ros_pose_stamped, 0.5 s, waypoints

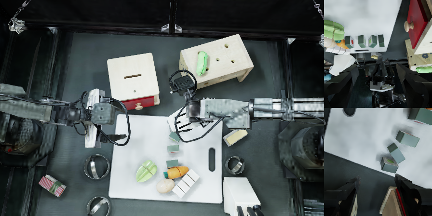R 61 -59 94, 15 14 -98, -43 90 6, 61. L 27 127 164, 7 -75 -66, 100 2 8, 61. Camera -150 17 903, 29 0 -96, 5 -100 1
right_pose: {position: {x: 0.0608, y: -0.0595, z: 0.0939}, orientation: {x: -0.218, y: 0.971, z: 0.052, w: 0.087}}
right_gripper: {position: 0.0614}
left_pose: {position: {x: 0.0270, y: 0.1272, z: 0.1645}, orientation: {x: 0.649, y: 0.638, z: -0.263, w: 0.320}}
left_gripper: {position: 0.0614}

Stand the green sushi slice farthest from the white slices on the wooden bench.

right_pose: {position: {x: 0.0642, y: -0.0295, z: 0.0916}, orientation: {x: -0.075, y: 0.997, z: -0.001, w: 0.004}}
left_pose: {position: {x: 0.0259, y: 0.1274, z: 0.1658}, orientation: {x: 0.648, y: 0.640, z: -0.264, w: 0.317}}
